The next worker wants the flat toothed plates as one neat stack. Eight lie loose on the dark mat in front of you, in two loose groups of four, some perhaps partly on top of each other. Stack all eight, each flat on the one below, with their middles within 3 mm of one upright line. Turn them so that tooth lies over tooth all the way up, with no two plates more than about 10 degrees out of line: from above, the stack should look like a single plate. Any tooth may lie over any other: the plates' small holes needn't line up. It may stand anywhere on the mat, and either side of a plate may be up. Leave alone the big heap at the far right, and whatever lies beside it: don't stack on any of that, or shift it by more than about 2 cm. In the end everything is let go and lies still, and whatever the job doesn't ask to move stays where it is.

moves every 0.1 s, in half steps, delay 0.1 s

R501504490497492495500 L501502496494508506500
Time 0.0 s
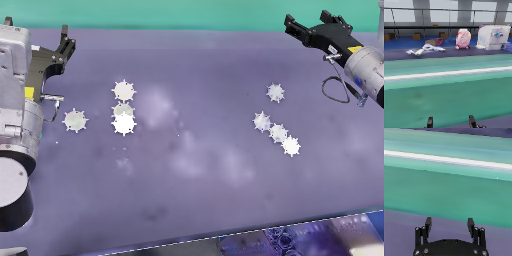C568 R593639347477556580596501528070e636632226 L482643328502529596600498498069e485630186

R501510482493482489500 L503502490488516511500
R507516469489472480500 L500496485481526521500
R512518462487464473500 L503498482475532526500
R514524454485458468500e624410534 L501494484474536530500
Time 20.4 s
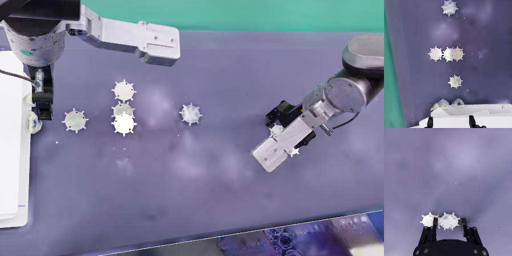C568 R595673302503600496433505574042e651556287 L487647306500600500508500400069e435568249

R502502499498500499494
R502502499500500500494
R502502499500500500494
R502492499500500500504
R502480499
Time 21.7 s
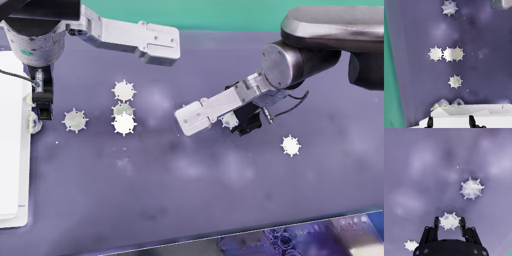C568 R564668306502600499457502590040e633566296 L487647306500600500508500400069e435568249

R419510507501516502500
R443516503501510502500
R473518500
R490516499
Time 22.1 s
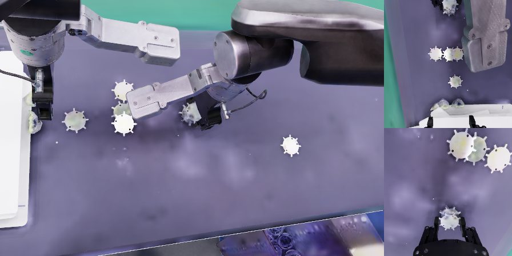C568 R550670308500600500467500594040e622572299 L487647306500600500508500400069e435568249

R498508501
hold
hold
hold
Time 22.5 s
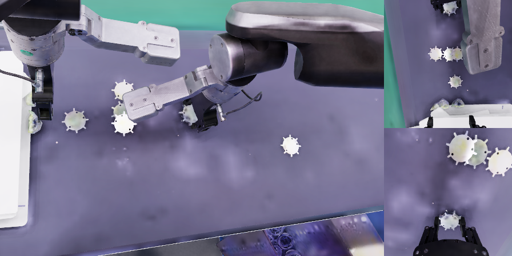C568 R550671308500600500468500595040e621574299 L487647306500600500508500400069e435568249

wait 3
R500500500500500500514
R500500500500500500510
R500500500500500500506
hold
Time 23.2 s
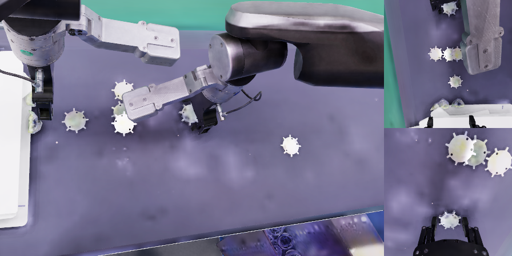C568 R550671308500600500468500595050e621573299 L487647306500600500508500400069e435568249

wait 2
R500492500
R500482500
R525482493
R553490489500498500500
R586496485
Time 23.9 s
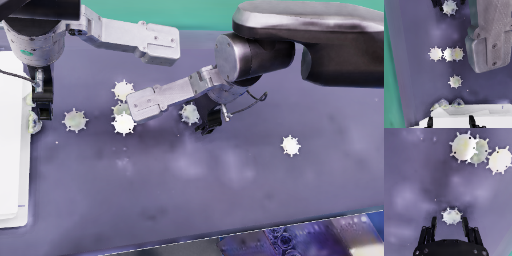C568 R552669306500600500467500594050e625572298 L487647306500600500508500400069e435568249

R602494481500496500500e587464474
R609496479e590460465
R611496479501498498500
R611498478501496498500
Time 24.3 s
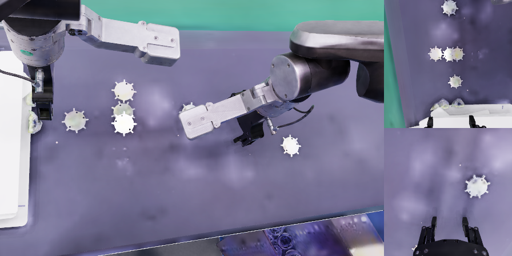C568 R572669302500600500464500593050e641566293 L487647306500600500508500400069e435568249

R609498477
R601500477500498500500
R594502479
R570502482
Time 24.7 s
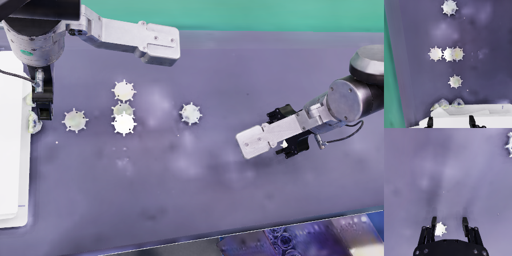C568 R593670298500600501460500592050e657562282 L487647306500600500508500400069e435568249

R548500487498500499500e544512453
R523500494e526514470
R506502494
hold
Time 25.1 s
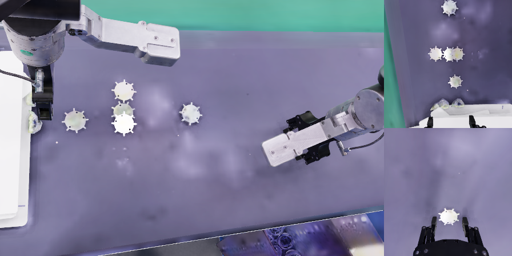C568 R601670296500600500459500591050e665563274 L487647306500600500508500400069e435568249

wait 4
R501510498
R500522500
R500522500
R501516498e501516498
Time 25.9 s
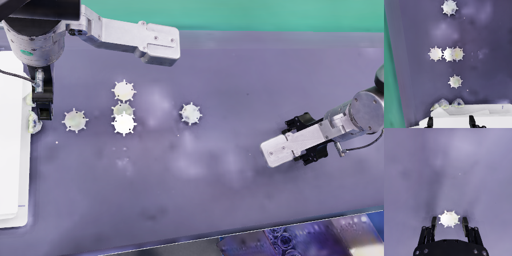C568 R602672296500600500460500592050e665564274 L487647306500600500508500400069e435568249

R501508498500502500484e504512495
R501504498499502502484
R502502499500502500490
R502502499500500500494
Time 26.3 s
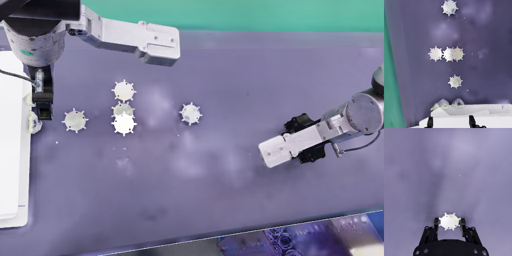C568 R601673296500600500460500592040e665565274 L487647306500600500508500400069e435568249

R502502499498500499494
R501502498498500499494
R501492498500500500504
R501480498
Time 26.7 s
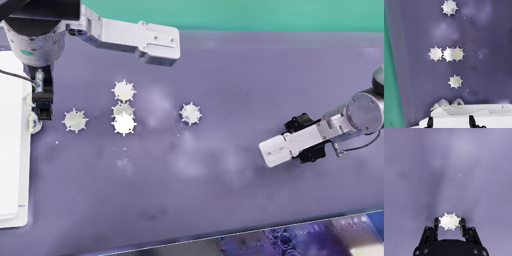C568 R601673296500600500460500592040e665565275 L487647306500600500508500400069e435568249

R475480507
R449484516500504500500
R416488520
R398488525502502501500
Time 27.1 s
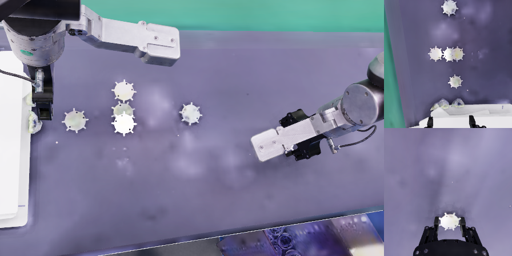C568 R595670297500600499462501593040e661565279 L487647306500600500508500400069e435568249

R390490525502502501500
R391492523
R391496523500502500500
R391498523
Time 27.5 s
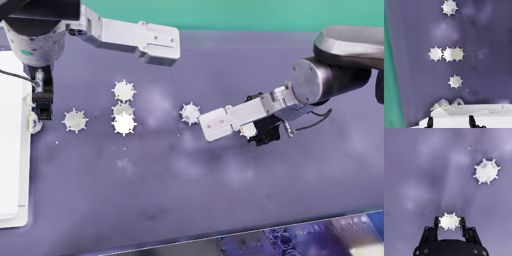C568 R574668303500600500465500594040e644568291 L487647306500600500508500400069e435568249

R396500520500502500500
R402500518
R428508511500502500500
R450516508
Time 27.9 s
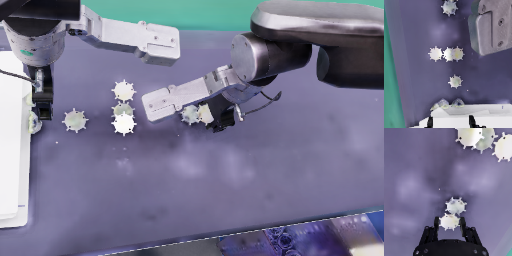C568 R554668307500600500467500594040e627572298 L487647306500600500508500400069e435568249

R476518503
R490516499
R496508499
hold
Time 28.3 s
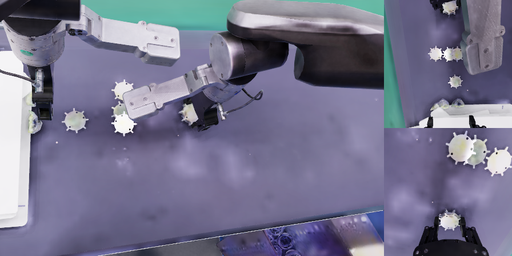C568 R550671308500600500467500595040e622575299 L487647306500600500508500400069e435568249

hold
hold
R499500502500500500514
R499500502500500500510
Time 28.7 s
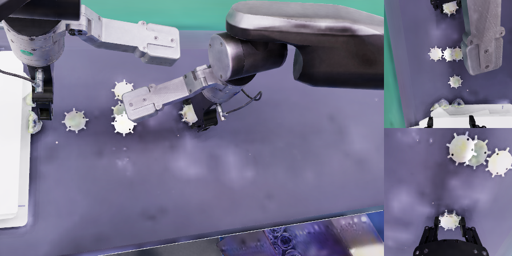C568 R550671308500600500467501595042e622575299 L487647306500600500508500400069e435568249

R500500500500500500506
hold
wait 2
R500492500
R500482500
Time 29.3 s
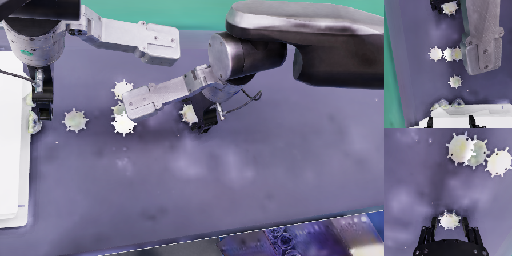C568 R550671308500600500467501595050e622575299 L487647306500600500508500400069e435568249

R529474501
R559470499502498501500 Le501474504
R594464501502498501500 Le502468507
R613458499500496500500 L495496503
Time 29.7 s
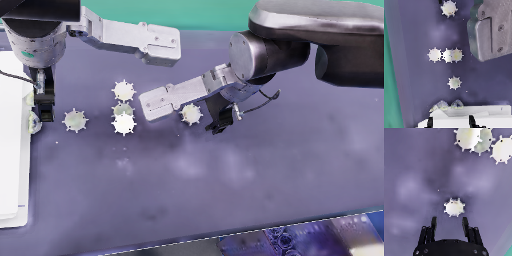C568 R557666307500600500466500594050e630570297 L487647305501600499508499400069e435567250

R623458502500496500500e606438453
R623460502e604442440
R622464504502498501500 Le505466506
R621468501502498501500 Le504460507
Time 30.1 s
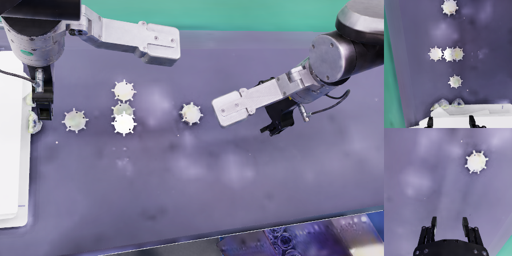C568 R582659306500600499462501592050e650560287 L487647305501600499508499400069e435565250

R620472499502498501500 L506508500501510502480
R620474499500498500500 L522522490500518500480
R618480496500498500500 L540570479500528500487
R618484498501498502500 L549610475500538500500e530522540
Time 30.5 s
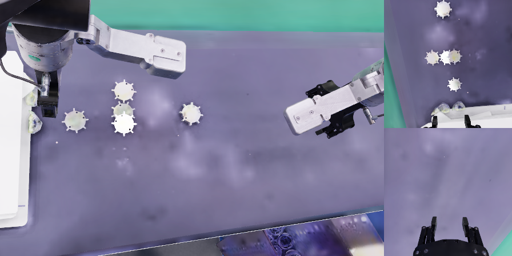C568 R606654305501600499457501590050e668557269 L490650306500600501498501400052e437563252

R607488497 L541612469494530500500e530524540
R601490499501502502500 L523590478496518501500
R575494500 L510550488498508499500
R551498499501502502500 L501518490
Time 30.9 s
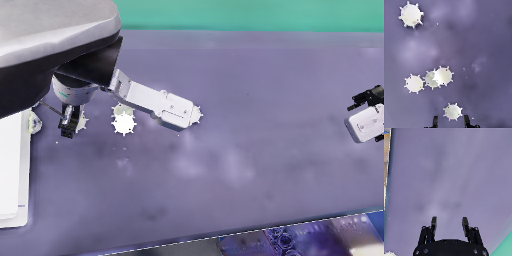C568 R628652305500600499455501589050e678563250 L498669302500600501478501402050e441569258

R525500501 L496502499
R508498502 L497502497
L497502497
hold
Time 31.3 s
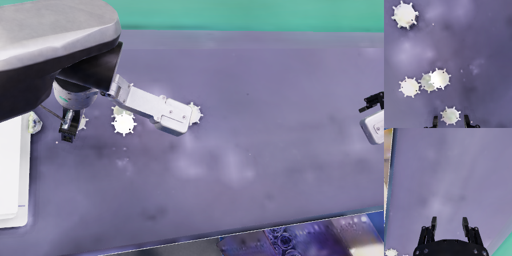C568 R633652304500600500455500589050e680565244 L497670301500600500478500402050e441569259

hold
hold
hold
hold
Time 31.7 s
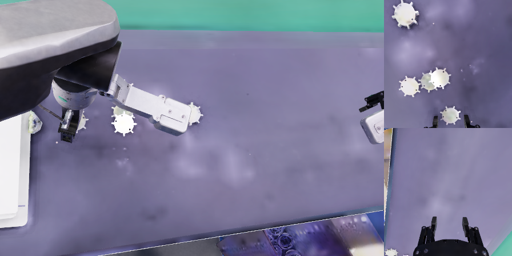C568 R633652305500600500455500589050e680565244 L497670301500600500479500402050e442569259

L500512500
L499524502
L499524498
L499518498
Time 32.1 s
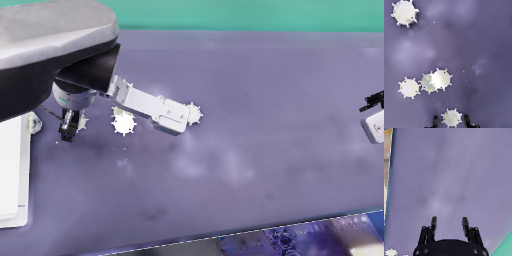C568 R633652305500600500455500589050e680565244 L497672302500600500479500402050e442570259

L499510498500500500483
L499504498500500500483
L498504499500500500488
L498504499499500502494
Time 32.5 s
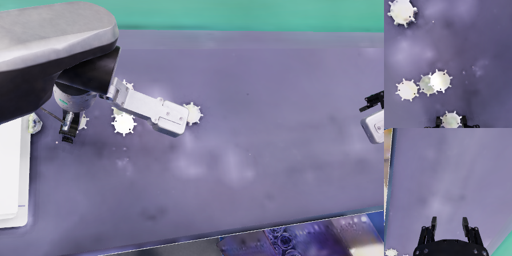C568 R633652305500600500455500589050e680566244 L498674302500600500479500402040e442570259

L498504499499500502494
L498504499500500500494
L496492499500500500504
L496482499
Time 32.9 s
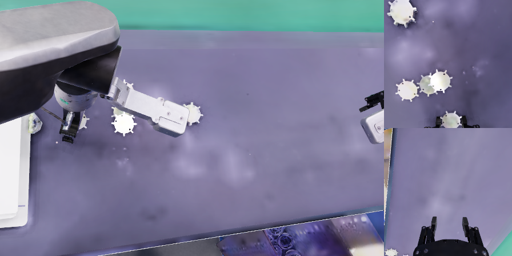C568 R633652305500600500455500589050e680566244 L498674302500600500478500402040e443570260

L527480502500490500500
L555484504500478500500
L592486507501472498500
L608486508500466500500
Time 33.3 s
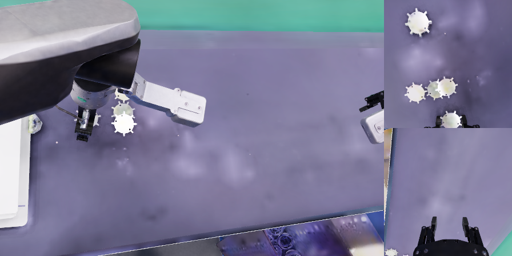C568 R633652305500600500455500589050e680566244 L505670302500600500490500401040e446571263

L619488507500464500500
L622490506501464498500
L614496503499466498500
L603492519503462505500e617428569
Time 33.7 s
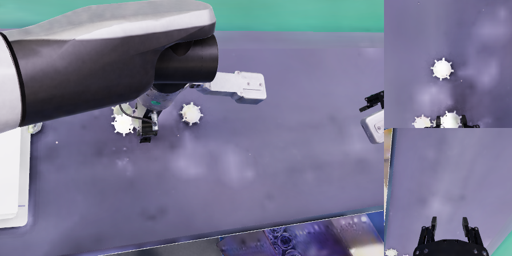C568 R633652305500600500455500589050e680566244 L527668303502600499513499401040e460576273

L590492519503464505500e609442554
L575494515502470507500e594460541
L546496512502480507500e562476523
L519498508503494503500e528490511
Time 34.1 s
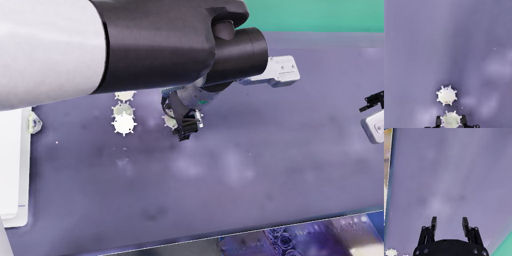C568 R633652305500600500455500589050e680566244 L541667304501600499531499405040e473568280

hold
hold
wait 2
L514500508
L530502518
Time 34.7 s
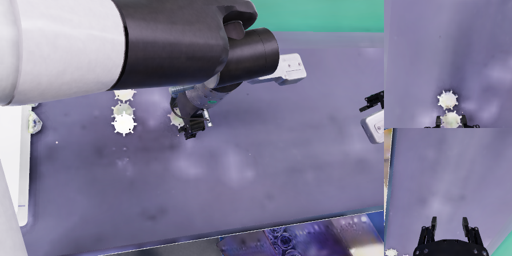C568 R633652305500600500455500589050e680566244 L542667305500600500532500405040e478567282

L537510517e555484513
L535518515e557482511
L517516513
L505516504
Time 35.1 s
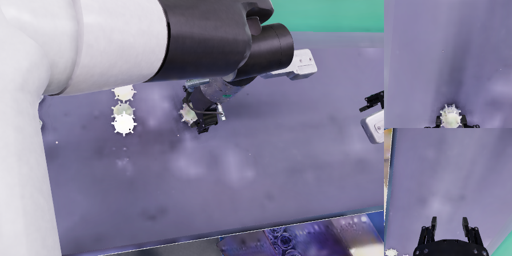C568 R633652305500600500455500589050e680566244 L549669309500600500532500405040e485565284

L501510498e514490502
L501506496e512488502
hold
hold
